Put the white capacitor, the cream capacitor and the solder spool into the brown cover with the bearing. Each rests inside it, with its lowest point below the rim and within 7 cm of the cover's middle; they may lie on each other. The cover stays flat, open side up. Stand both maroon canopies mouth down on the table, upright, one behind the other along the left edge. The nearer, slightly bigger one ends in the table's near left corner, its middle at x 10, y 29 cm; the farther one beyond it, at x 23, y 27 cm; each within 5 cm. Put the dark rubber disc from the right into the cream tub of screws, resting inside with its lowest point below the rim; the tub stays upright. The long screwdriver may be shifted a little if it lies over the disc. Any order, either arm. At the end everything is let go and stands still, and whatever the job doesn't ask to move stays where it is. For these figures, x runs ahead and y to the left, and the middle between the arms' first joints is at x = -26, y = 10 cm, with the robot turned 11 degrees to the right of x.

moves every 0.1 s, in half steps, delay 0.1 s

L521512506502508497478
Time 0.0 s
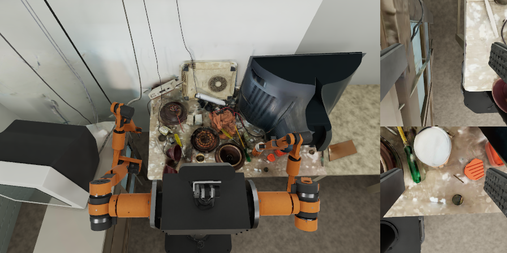C562 R615820382501597525600500498074e636802321 L417815400502600500600498500074e411790347

R504500501 L537526508502512494478
R504500501 L559538512507524491485
R504500501 L575548520512536484500
R504500501 L579552518515542484500
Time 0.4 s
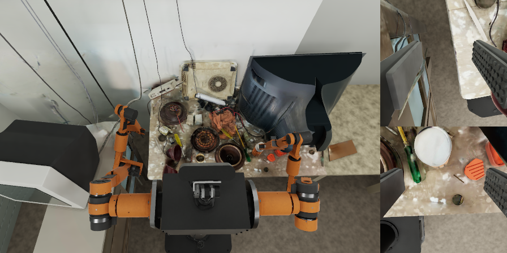C562 R615820382501597525600500498074e636802321 L429822405510599507597491478049e412793343

L581552520518546483500
L581554520521546483500
L579554518524546486500
L581552520525546487500
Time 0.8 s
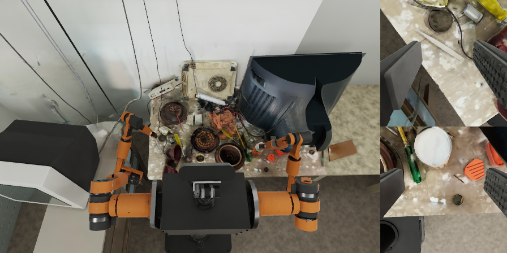C562 R615819382501597525600500498074e636802321 L449832410527595517580488441049e411799335

L579554518527544488500
L578554520526538490500
L575552520523532493500
L559542515518522493500
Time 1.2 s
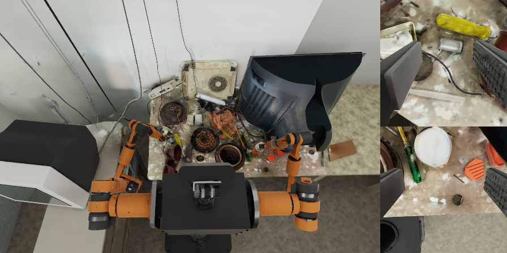C562 R615819382501597525600500498074e636802321 L468843415542587526554499416049e410803327

L543534510511514496500
L519520505506506499500
L500508500
L496506499
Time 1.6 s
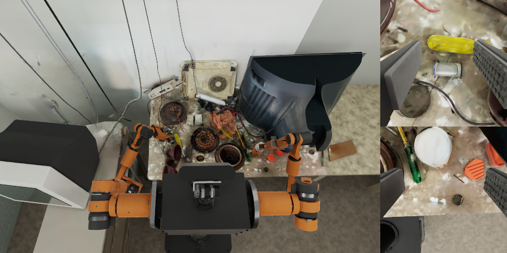C562 R615819382501597525600500498074e636802321 L473845416545585528549502413049e411804326

L494506498
L494506498
L494506498
L496506499
L496506499
L497504498
L497504498
L496504499
L496504499
L496504499
L498502499
hold
L494528495497504500500
L489556489497508500500
L493554489
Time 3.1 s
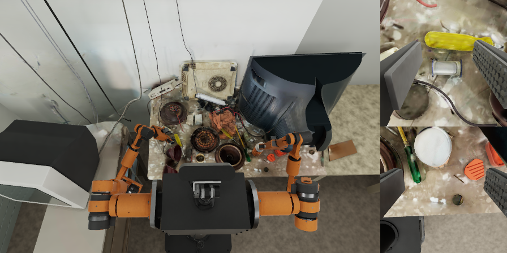C562 R615819382501597525600500498074e636802321 L472853415545585525547501412049e410805324

L495548494
L497542498
L498540499
L500522500
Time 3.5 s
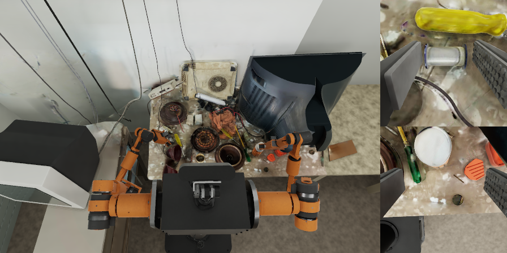C562 R615819382501597525600500498074e636802321 L471862414545586525547501412049e409806322

L500506500
L500502500500502500495
L500500500500502500495
L500500500500500500490
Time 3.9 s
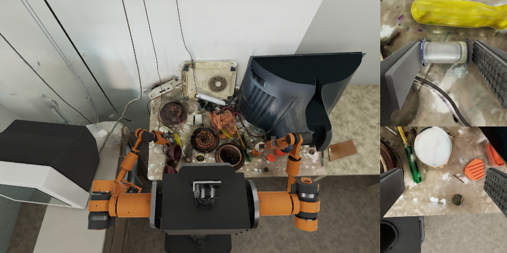C562 R615819382501597525600500498074e636802321 L471862414546586524546501411045e409806321

L500500500500500500490
L498500499500500500490
L498500499500498500490
L500502500499498502495
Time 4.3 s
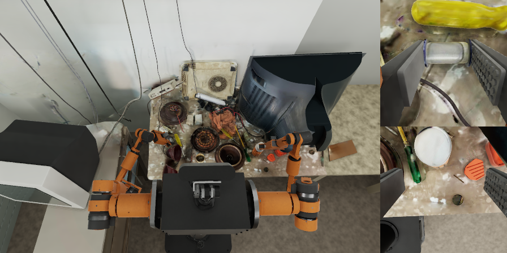C562 R615819382501597525600500498074e636802321 L471862414546585525546501411040e409806322

L501502498499500502495
L500500500500500500495
L500500500500500500505
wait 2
L500478500
L500456500
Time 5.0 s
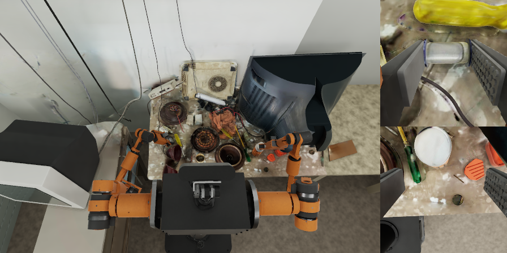C562 R615819382501597525600500498074e636802321 L471861414545586524546501411040e409805322

L510426497501502498500
L522404494501504498500
L539402489500506500500
L554406486500508500500
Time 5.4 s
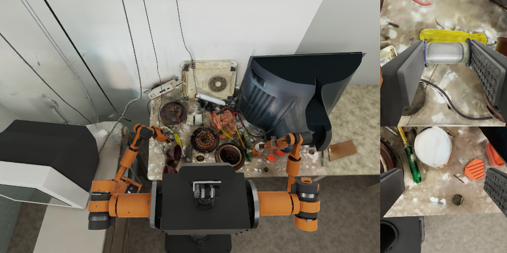C562 R615819382501597525600500498074e636802321 L475842413546586523544501410040e411803327

L567414481501508498500
L576422480501508498500
L586434478501508498500
L592442475501510498500
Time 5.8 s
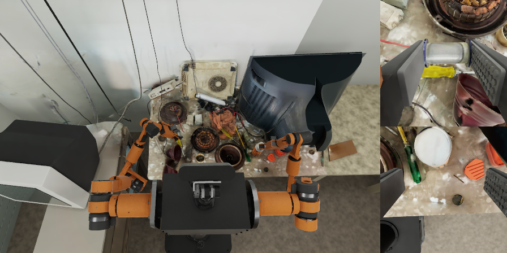C562 R615819382501597525600500498074e636802321 L492825408548585521539501408040e421800335

L598454472501510498500
L600462471501510498500
L603470471500510497500e536478528
L606478471500508497500e527476531
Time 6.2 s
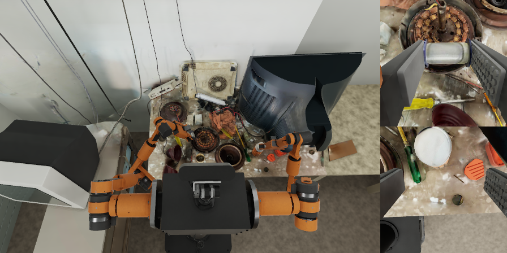C562 R615819382501597525600500498074e636802321 L514817401551584517532500405040e434796340

L604488470501510498500
L607494469501510498500
L607502469501510498500e537478518
L606508471502510497500e530476520
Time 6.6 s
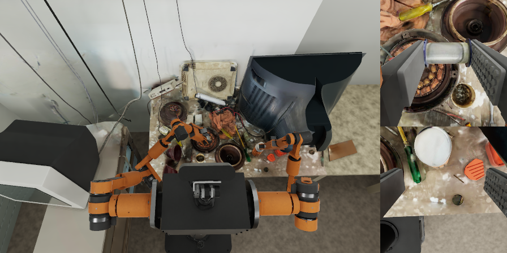C562 R615819382501597525600500498074e636802321 L538816394553584514525500403040e443792343

L602520473502510497500
L600530471501508498500
L599540470501508498500
L595550472500510497500e540486498
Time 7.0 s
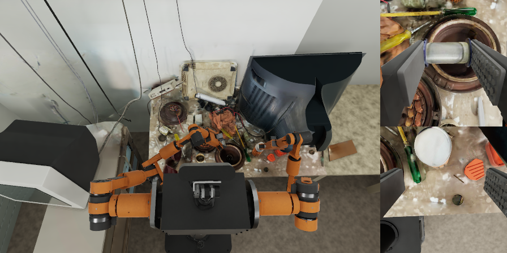C562 R615819382501597525600500498074e636802321 L559823388555583511519501402040e452789344

L582564475500510497500e531490496
L572574479501508498500
L548570484501504498500
L527558491501504498500
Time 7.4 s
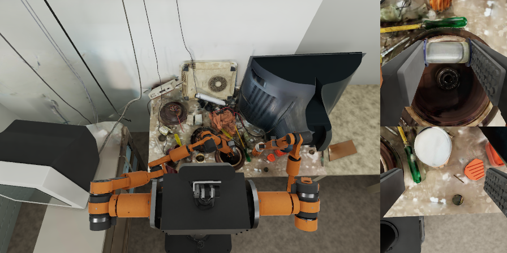C562 R615819382501597525600500498074e636802321 L574838384557582508513501401040e458787342

L514532495
L503506500
hold
hold
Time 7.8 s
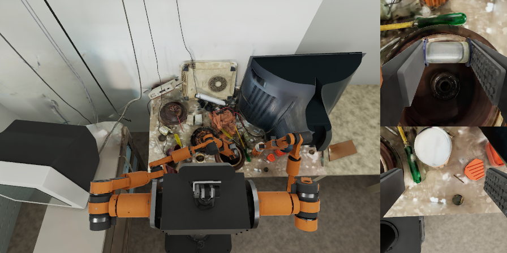C562 R615819382501597525600500498074e636802321 L575843384557582508512501401040e459787342

hold
L503526502
L506550502
L506558502
L508558503
L504542501
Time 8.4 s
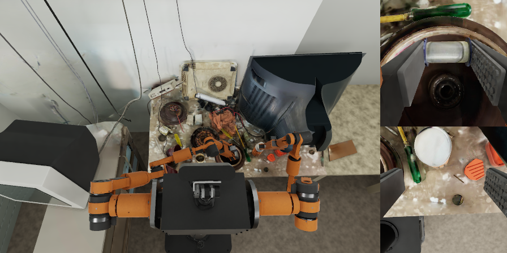C562 R615819382501597525600500498074e636802321 L577854384557582508512501401040e459787342

L502526501
L500522500
L500522500
L500512500
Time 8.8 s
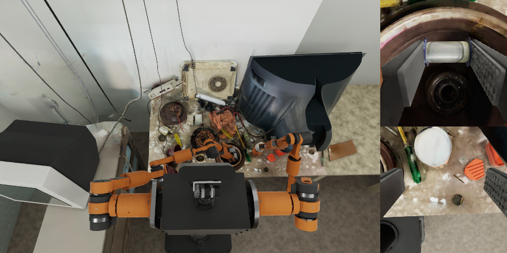C562 R615819382501597525600500498074e636802321 L577860384557582508512501401040e459786343

hold
hold
hold
hold
L500500500500500500514
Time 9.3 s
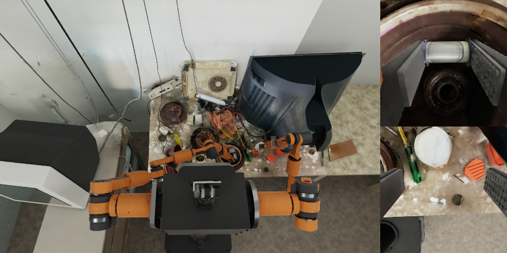C562 R615819382501597525600500498074e636802321 L576860384557582508512501401040e459786343

L500500500500500500510
L500500500500500500507
hold
hold
